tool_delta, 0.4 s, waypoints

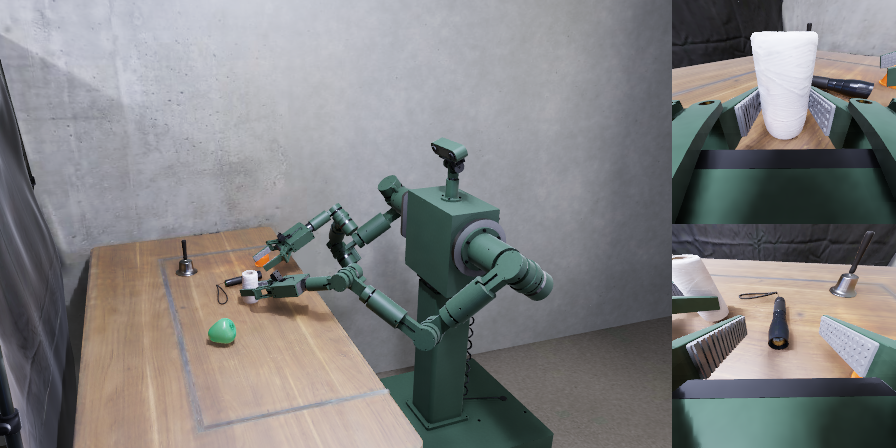R -271 850 1912, -78 44 -45, -49 0 87, 85. L -283 862 1741, -86 28 43, 45 0 89, 52. Base. Camera 906, 0 34 94, 100 0 0

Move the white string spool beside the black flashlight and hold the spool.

R500500500500500500501 L498500501500500500490 B500500500
